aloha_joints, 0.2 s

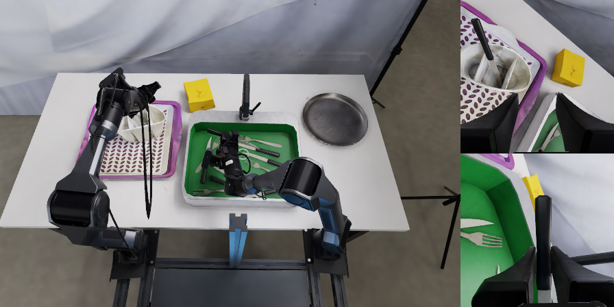R joints 71 117 -53 67 -58 -98, 348 14 125, 95 16 -28, 32 -30 90, 16. L joints -9 84 -76 3 49 -41, 397 264 270, 62 -1 -79, 43 -83 35, 42. Camera -170 3 974, 47 -1 -88, -2 -100 0
[-0.156, 1.471, -1.318, 0.060, 0.847, -0.709, 0.42, 1.242, 2.041, -0.924, 1.178, -1.006, -1.715, 0.16]

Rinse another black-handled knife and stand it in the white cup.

[-0.235, 1.445, -1.300, 0.071, 0.888, -0.796, 0.42, 1.218, 2.001, -0.800, 1.102, -1.042, -1.608, 0.00]
